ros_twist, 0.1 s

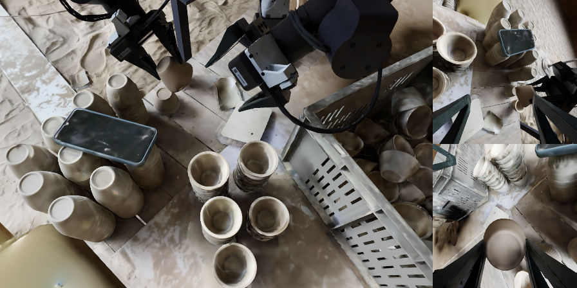R 331 223 163, -9 79 -61, 77 -34 -54, 54. L 314 383 239, 64 -38 -67, 8 -83 55, 83. Camera 513 572 574, -30 -33 -89, -75 67 0

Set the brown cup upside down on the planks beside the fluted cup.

right_twist: {linear: {x: 0.005, y: 0.042, z: -0.069}, angular: {x: -0.38, y: -0.56, z: 0.22}}
right_gripper: {position: 0.050}
left_twist: {linear: {x: 0.016, y: 0.107, z: -0.040}, angular: {x: 0.64, y: 0.23, z: -0.25}}
left_gripper: {position: 0.084}
